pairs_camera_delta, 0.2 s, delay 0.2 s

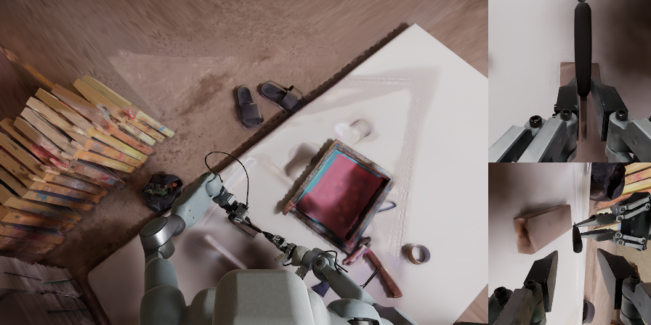R 94 318 1459, -75 -34 56, -32 -56 -76, 37. L 24 283 1504, 56 65 51, -58 75 -32, 12. Camera 1569, -1 -39 -92

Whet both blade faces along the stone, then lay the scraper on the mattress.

R: position x=-10 y=-6 z=+11 rotation rx=+0.0 ry=+0.1 rz=+0.0 grip=-1 | L: position x=+0 y=+0 z=-1 rotation rx=+0.0 ry=-0.2 rz=-0.5 grip=-12
